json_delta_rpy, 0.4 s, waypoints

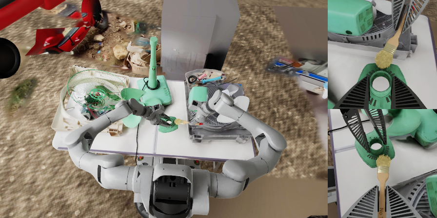R 469 -112 164, 9 35 -93, 97 -25 0, 15. L 484 28 117, 18 -64 -74, -96 -27 0, 48. Camera -179 27 1293, 54 3 -84, 8 -100 2

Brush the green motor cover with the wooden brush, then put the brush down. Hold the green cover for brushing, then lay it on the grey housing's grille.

{"right": {"position": {"x": 3.1, "y": 1.0, "z": -0.8}, "rotation": {"roll": 0.3, "pitch": 0.1, "yaw": 0.1}, "grip": 0.00}, "left": {"position": {"x": 0.2, "y": -0.2, "z": 0.3}, "rotation": {"roll": -0.1, "pitch": -0.1, "yaw": -0.1}, "grip": 0.04}}
